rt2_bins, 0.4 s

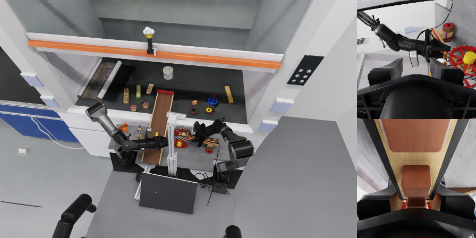R 168 -96 22, 1 58 -81, -100 6 3, 31. L 41 37 158, 37 -91 -18, 10 23 -97, 49. Camera -461 -101 1108, 57 10 -82, 17 -98 1

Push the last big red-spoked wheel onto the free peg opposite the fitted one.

0 127 128 128 128 128 128 210 128 128 128 128 128 128 105
